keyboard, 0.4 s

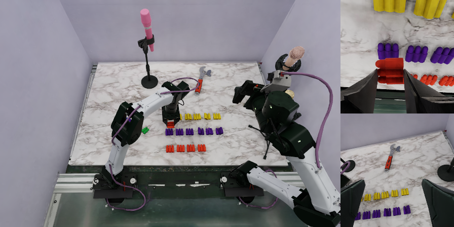R 291 544 420, 3 15 99, 98 18 -6, 87. L 4 871 455, -5 100 8, 100 4 9, 36. Camera 947, 0 86 51, 100 0 0

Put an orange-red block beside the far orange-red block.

L> d34 s17 e15 l4 x15
